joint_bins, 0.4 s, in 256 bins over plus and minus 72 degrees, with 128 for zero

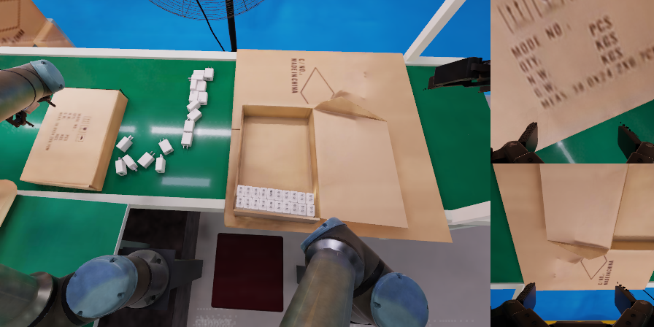R joints 46 -127 111 -95 -70 -40, 377 -356 427, 48 2 -87, -1 100 2, 88. L joints 117 -66 103 -137 -84 -34, 489 733 90, 11 17 -98, -89 46 -2, 88. Camera 70 -6 778, 37 4 -93, 6 -100 -2

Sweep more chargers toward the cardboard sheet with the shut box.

128 128 128 128 128 128 255 137 127 127 136 131 97 255
